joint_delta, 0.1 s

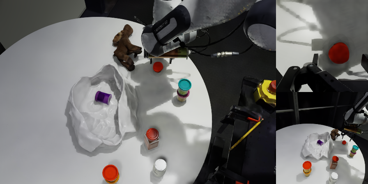R joints -1 42 -19 -113 28 151 27, 548 -217 69, -2 2 -100, 93 38 -1, 73. Camera 391 425 972, 18 -46 -87, -93 -37 0

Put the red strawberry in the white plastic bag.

R493555511540514526513499
